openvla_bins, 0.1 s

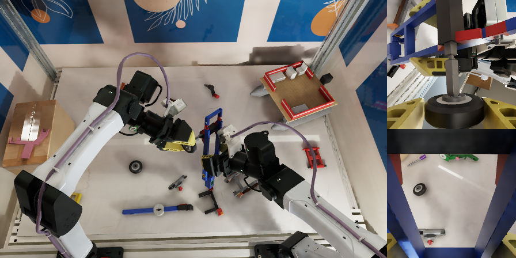R 54 71 788, -72 -19 67, 67 -44 60, 64. L -16 40 697, 83 48 29, 47 -31 -83, 47. Camera 905, 0 -48 -88

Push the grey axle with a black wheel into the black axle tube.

128 128 128 128 128 128 62 130 127 130 128 128 128 11
